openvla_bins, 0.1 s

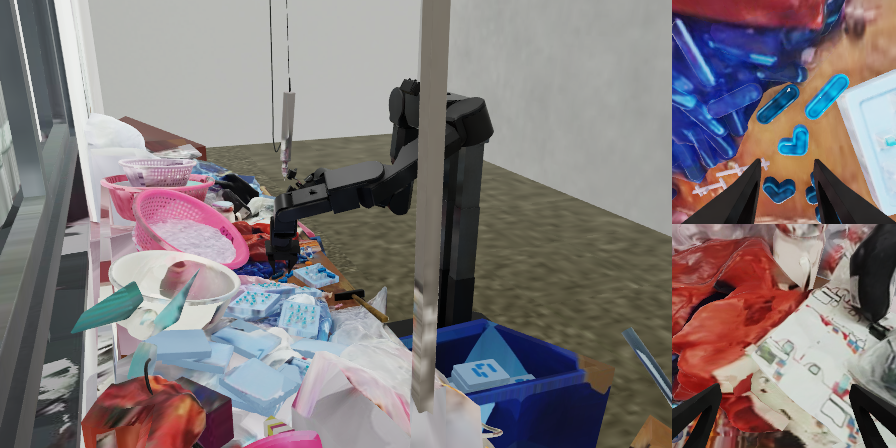R -173 -58 2168, -76 65 -2, -33 -35 88, 99. L -166 142 1840, -8 86 51, 98 -1 18, 40. Camera 807, 0 -94 -34

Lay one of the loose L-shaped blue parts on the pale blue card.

128 128 128 128 128 128 253 128 129 128 128 128 128 104
